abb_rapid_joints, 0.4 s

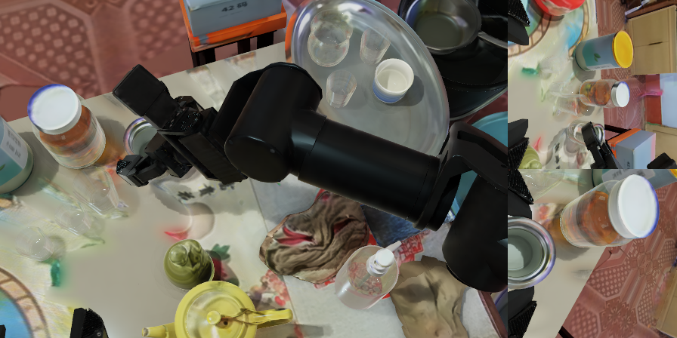R joints -57 -12 62 -69 -64 49 -20, 599 49 76, 54 35 -77, 55 -83 0, 75. L joints 21 17 18 -161 46 80 18, 367 229 207, 79 -11 -61, -15 -99 -2, 82. Camera 188 25 977, 31 -12 -94, -36 -93 0
T_ROB_R: MoveAbsJ [-56.7,-12.2,62.1,-69.1,-64.4,48.6,-20.4], vmax, fine, tool0;
T_ROB_R: g_MoveTo 74.8;
T_ROB_L: MoveAbsJ [21.4,16.8,18.2,-160.6,46.3,80.4,18.1], vmax, fine, tool0;
T_ROB_L: g_MoveTo 82.4;

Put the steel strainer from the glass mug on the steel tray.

T_ROB_R: MoveAbsJ [-57.9,-13.2,60.4,-72.5,-67.4,52.0,-23.2], vmax, fine, tool0;
T_ROB_R: g_MoveTo 60.4;
